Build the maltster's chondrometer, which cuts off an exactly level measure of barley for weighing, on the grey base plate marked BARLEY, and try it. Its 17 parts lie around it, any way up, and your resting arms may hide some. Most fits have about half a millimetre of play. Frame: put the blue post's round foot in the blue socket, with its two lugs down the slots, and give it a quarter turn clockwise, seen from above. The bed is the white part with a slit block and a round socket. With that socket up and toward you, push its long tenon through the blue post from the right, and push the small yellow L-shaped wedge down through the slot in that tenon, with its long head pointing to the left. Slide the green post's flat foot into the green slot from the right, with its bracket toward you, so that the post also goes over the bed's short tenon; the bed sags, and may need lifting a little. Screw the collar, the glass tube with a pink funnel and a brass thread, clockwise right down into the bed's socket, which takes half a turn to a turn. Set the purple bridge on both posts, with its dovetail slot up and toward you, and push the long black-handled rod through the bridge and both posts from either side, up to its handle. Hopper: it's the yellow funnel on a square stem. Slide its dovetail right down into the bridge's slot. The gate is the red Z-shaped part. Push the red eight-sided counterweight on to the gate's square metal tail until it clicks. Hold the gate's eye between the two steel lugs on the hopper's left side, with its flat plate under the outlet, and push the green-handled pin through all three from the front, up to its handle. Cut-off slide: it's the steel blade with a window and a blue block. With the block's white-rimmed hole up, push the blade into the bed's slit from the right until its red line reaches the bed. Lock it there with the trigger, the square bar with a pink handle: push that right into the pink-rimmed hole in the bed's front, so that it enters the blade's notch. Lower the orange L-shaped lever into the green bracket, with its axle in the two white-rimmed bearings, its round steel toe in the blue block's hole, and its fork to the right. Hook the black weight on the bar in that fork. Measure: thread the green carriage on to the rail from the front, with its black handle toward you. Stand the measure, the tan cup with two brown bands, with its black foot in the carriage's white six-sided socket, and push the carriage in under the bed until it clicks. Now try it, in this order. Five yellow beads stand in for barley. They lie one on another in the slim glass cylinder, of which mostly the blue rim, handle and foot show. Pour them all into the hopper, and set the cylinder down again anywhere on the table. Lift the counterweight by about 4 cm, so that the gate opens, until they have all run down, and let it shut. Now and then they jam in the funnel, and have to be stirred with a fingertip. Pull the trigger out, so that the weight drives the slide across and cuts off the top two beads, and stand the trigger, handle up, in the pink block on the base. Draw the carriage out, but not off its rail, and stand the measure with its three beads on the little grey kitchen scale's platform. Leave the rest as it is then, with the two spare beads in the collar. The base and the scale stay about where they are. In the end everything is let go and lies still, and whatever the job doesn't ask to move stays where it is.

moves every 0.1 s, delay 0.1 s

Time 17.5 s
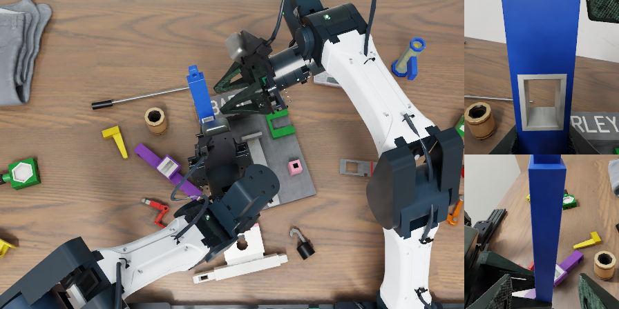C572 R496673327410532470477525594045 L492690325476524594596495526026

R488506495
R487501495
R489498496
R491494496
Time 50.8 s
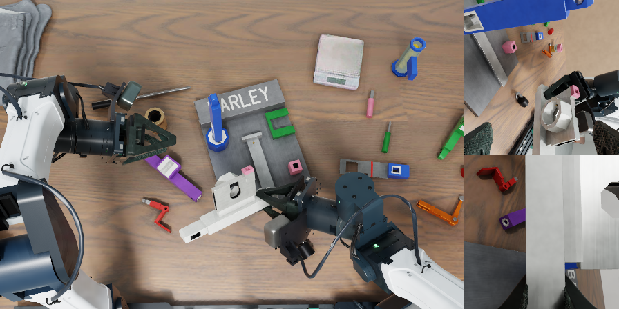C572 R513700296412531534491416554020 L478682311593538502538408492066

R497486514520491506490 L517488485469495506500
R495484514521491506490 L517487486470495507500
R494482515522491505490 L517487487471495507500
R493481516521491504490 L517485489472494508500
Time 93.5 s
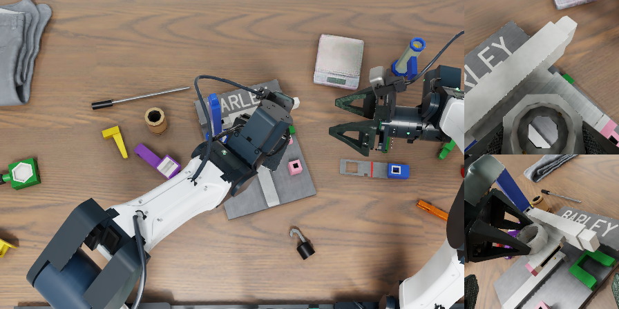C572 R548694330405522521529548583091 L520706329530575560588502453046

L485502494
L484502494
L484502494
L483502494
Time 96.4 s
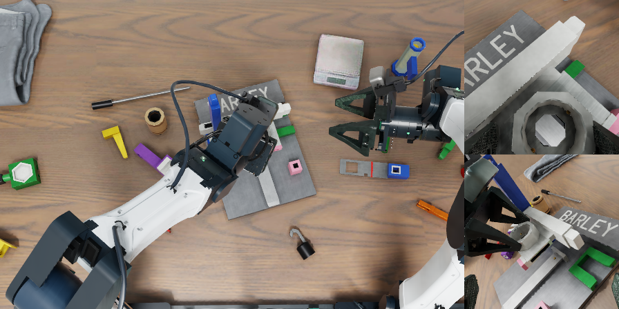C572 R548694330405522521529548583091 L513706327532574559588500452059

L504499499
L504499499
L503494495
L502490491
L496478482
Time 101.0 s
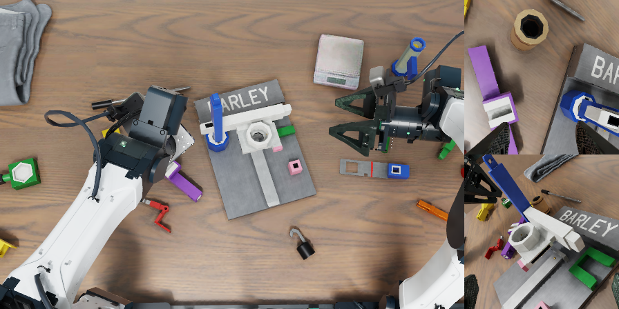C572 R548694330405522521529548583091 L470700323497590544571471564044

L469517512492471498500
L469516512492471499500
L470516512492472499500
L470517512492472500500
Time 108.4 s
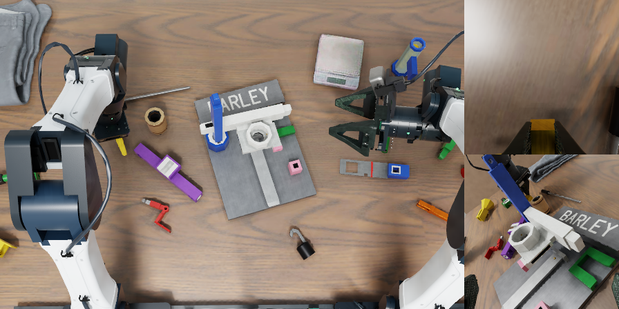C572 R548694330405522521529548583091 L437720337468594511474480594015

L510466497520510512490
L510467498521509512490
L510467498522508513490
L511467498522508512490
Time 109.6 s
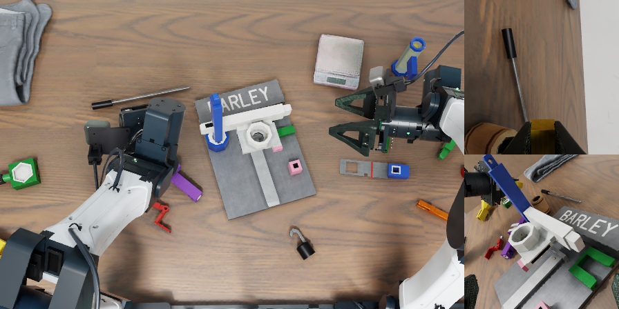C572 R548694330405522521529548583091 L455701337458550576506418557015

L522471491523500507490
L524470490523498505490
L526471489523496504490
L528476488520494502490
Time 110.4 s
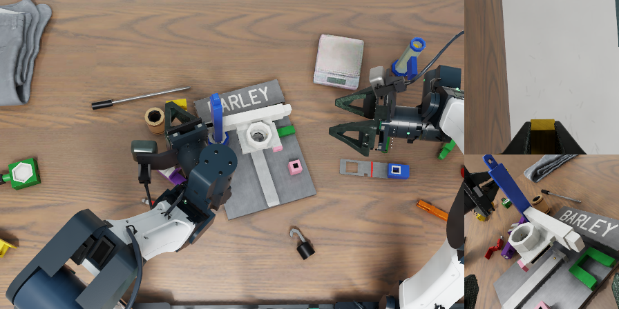C572 R548694330405522521529548583091 L475687333455510589507401514015

L523480494510493497490
L521482496509493496490
L518486496506494497490
L515489496505495498490
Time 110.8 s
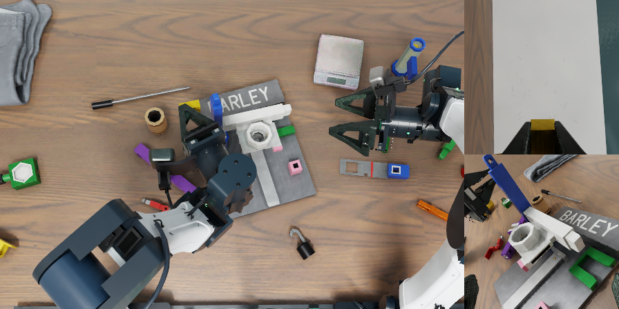C572 R548694330405522521529548583091 L482684331450503587502400504016

L511492498504496497490
L509498500502497499490
L508499501
L508500501
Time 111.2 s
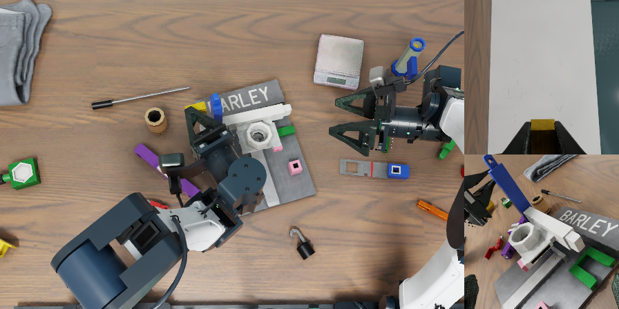C572 R548694330405522521529548583091 L483685330447501585501400502016

L508500501
L507501502
L507499502
L507497502
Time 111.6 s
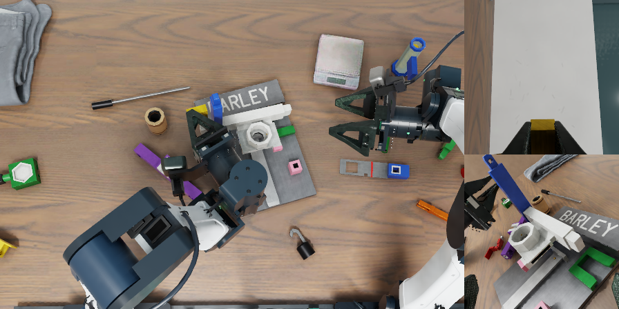C572 R548694330405522521529548583091 L483687330446501584501400502016

L506495502
L507495502
L506494502
L506494502
L506494502
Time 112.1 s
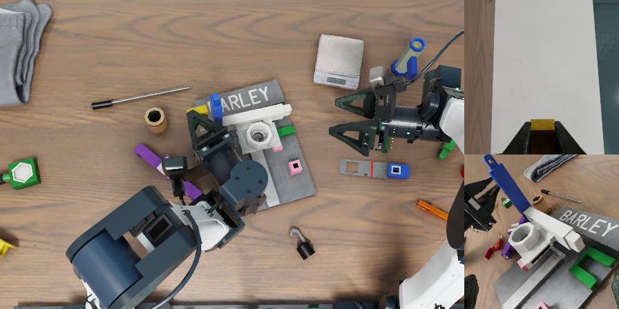C572 R548694330405522521529548583091 L484687330446501584501400502016

L505495502
L503497501
L501498501
L501498501
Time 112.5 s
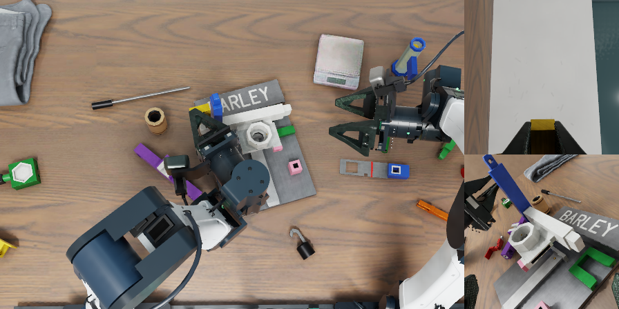C572 R548694330405522521529548583091 L485686330447501585500400501016

hold
L501501500
L501503500
L501506500
L501509501
L501508501
L501506500
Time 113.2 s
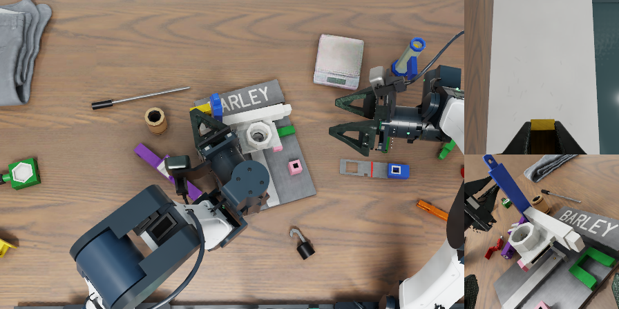C572 R548694330405522521529548583091 L485687331447501585499400500016

L501503500
L500503500
L500503500
L500503500
L500503500
L500502500
hold
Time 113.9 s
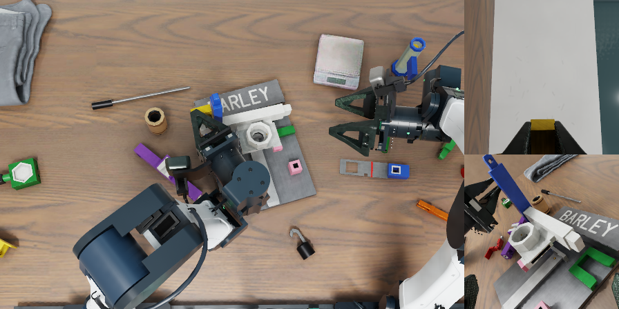C572 R548694330405522521529548583091 L485688331447501585500400501016

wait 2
L499502500
L497503500
L497505500
L498507500
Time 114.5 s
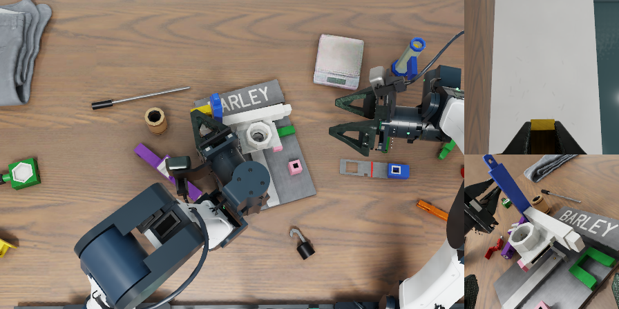C572 R548694330405522521529548583091 L485688331447501584499400500016

L498506500
L498505500
L498505500
L498505500
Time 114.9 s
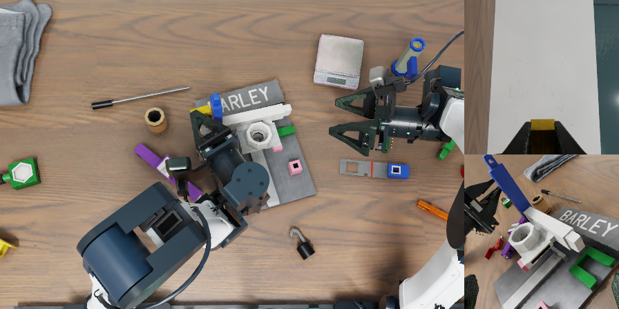C572 R548694330405522521529548583091 L485688331446500584499400500016

L498505500
L498505500
L498505500
L499505500
L500505500
L500505500
L500504500
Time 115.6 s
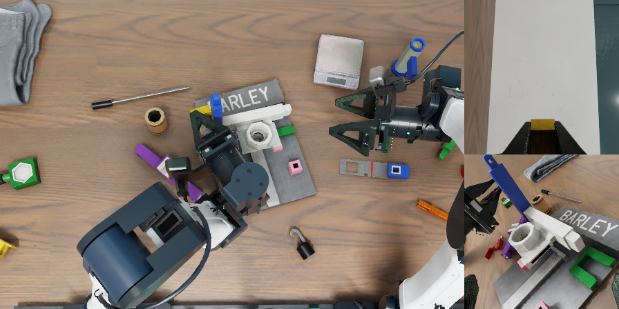C572 R548694330405522521529548583091 L485688330446500584498400499016

L500504500
L501504500
L501504500
L500504500
L500504500
L500504500
L501504500
L501504500
L501503499497501503490
L500503498497501504490
L500502498497500504490
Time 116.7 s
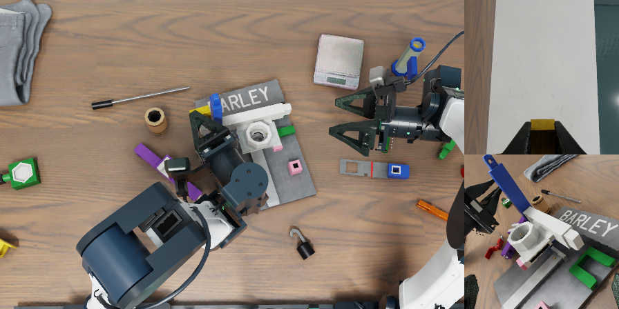C572 R548694330405522521529548583091 L485689330446501584498400499016

L499502497496500505490
L499501497496500505490
L499500498497500504490
L499499498
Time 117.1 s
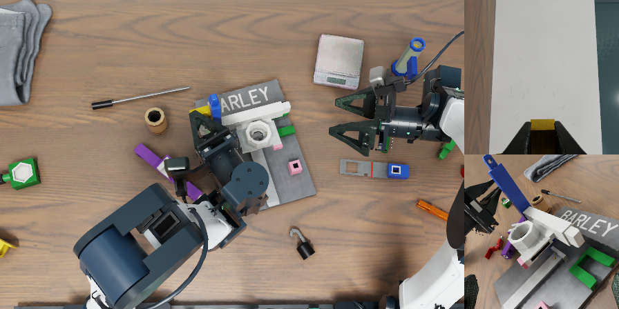C572 R548694330405522521529548583091 L485689330447501585499400501016

L500499498499500502490
L500499498
L500499498
L499500499499499502490
L498500499
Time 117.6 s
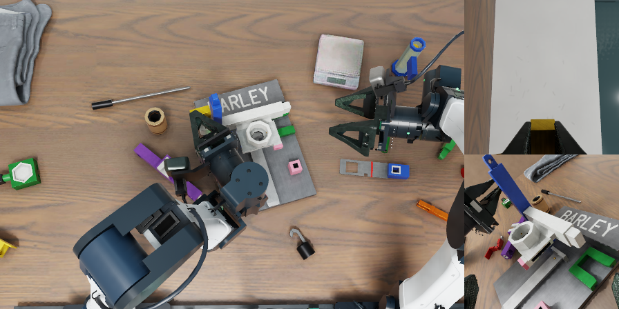C572 R548694330405522521529548583091 L485688331447501585499400501016

L498501500
L498502500
L498503500
L498504500
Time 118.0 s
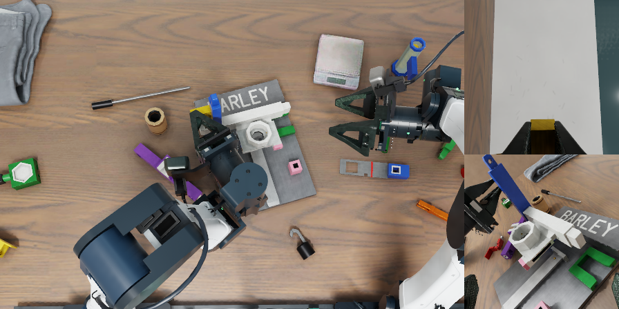C572 R548694330405522521529548583091 L485688331448501585500400501015

L498504500
L498504500
L498504500
L498504500
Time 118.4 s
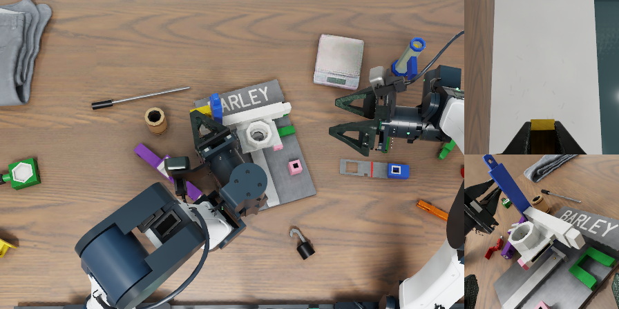C572 R548694330405522521529548583091 L485688331448501585500400500015

L498504500
L498504500
L498504500
L498504500
L498504500
L498504500
L498504500
L498504500
L498504500
L500500500499499501490
L502496499500500500490
L503492499
L503489500501501499490
L503489500
L503489500502501498490
L502490499
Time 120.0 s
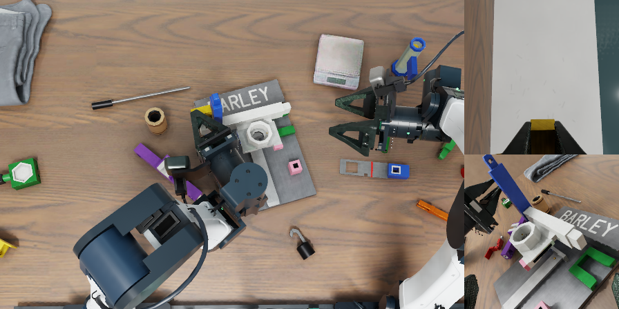C572 R548694330405522521529548583091 L485688331449501586501400501015

L502490499
L502491499
L502491499
L502491499
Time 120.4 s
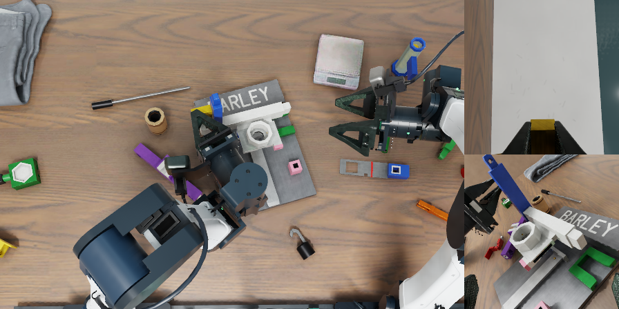C572 R548694330405522521529548583091 L485688331449501586502400502015

L501491499502500497490
L500491500503500496490
L500491500503500496490
L500495500503500497490
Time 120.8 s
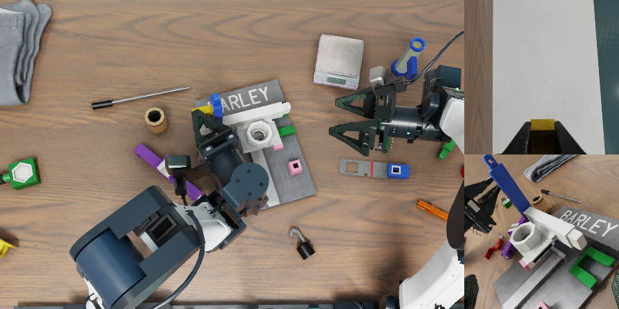C572 R548694330405522521529548583091 L486687330449501586502400502015

L500496500502500497490
L501498501
L501499501
L501499501
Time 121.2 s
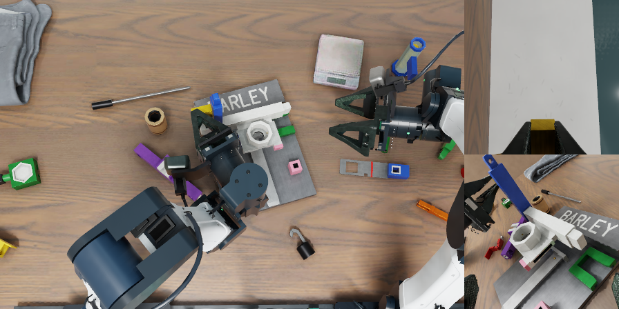C572 R548694330405522521529548583091 L485686330449501586501400501015

L501499501
L501499501
L501499501
L501499501
L501499501
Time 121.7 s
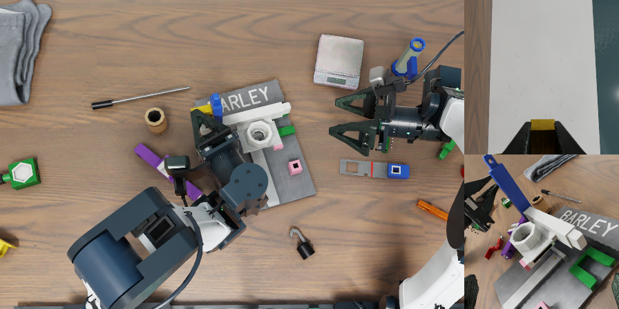C572 R548694330405522521529548583091 L485686330449501586500400501016

L501498501
L501499501
L500501502500499500490
L498503502500498500490
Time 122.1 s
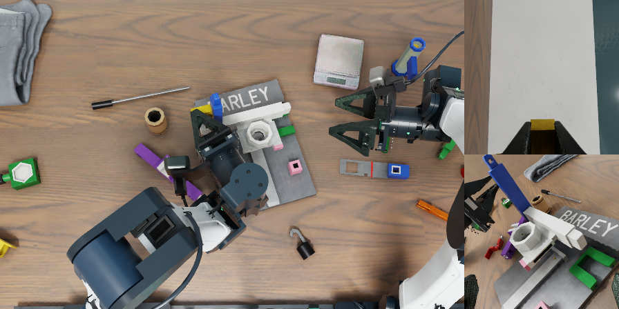C572 R548694330405522521529548583091 L485686330448500586499400500016

L498505502500497501490
L497507502499497501490
L498508502498497502490
L499509502498498502490
L498508502498498502490
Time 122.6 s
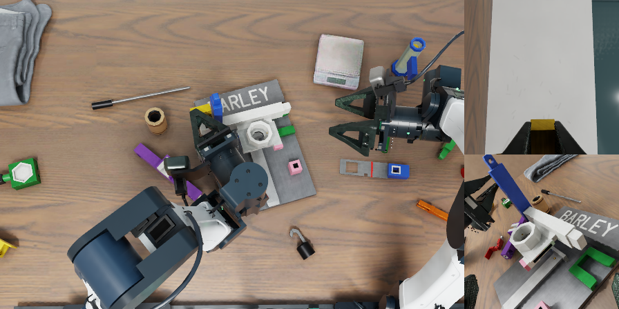C572 R548694330405522521529548583091 L485686330448500585498400500016

L498508502498498502490
L498507502498498502490
L499506502498498502490
L499506501499498502490
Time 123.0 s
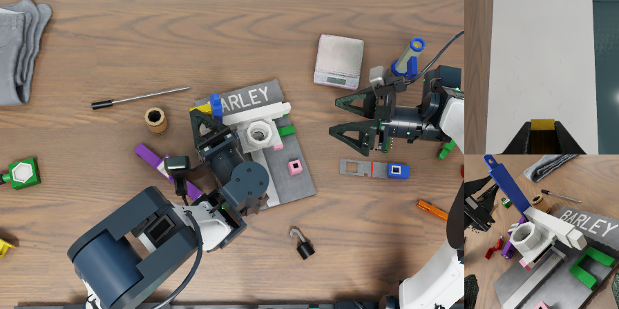C572 R548694330405522521529548583091 L485686330447501585499400500016

L499506501
L500505501498500503490
L500502500498500503490
hold
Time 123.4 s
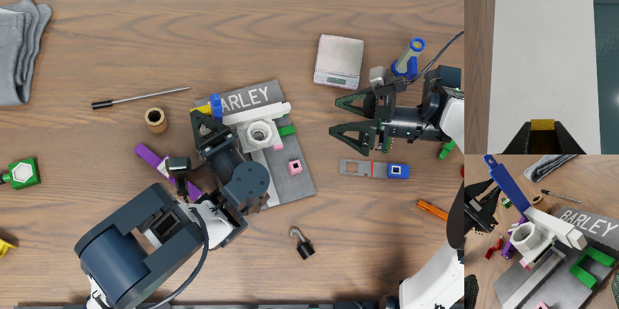C572 R548694330405522521529548583091 L485688331447501585500400501016

hold
hold
hold
hold
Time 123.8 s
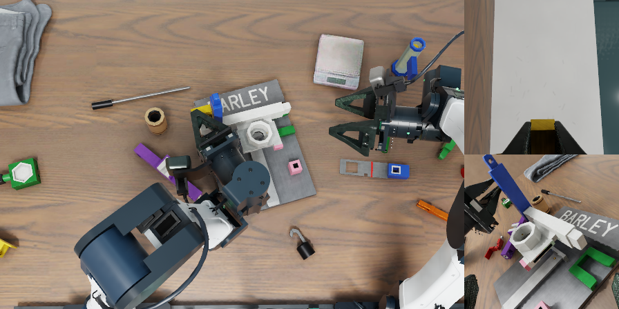C572 R548694330405522521529548583091 L485688331447501585501400501016

hold
hold
L500501499
L501501498
L501501498
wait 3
L500501499
L499502498
L499504498
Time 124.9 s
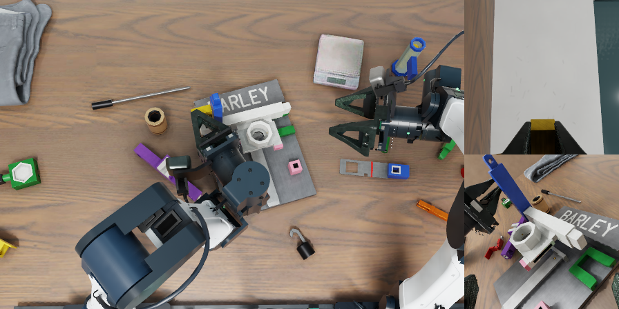C572 R548694330405522521529548583091 L485688331447501585500400501016

L499506499
L499506499
L500505499
L500505499
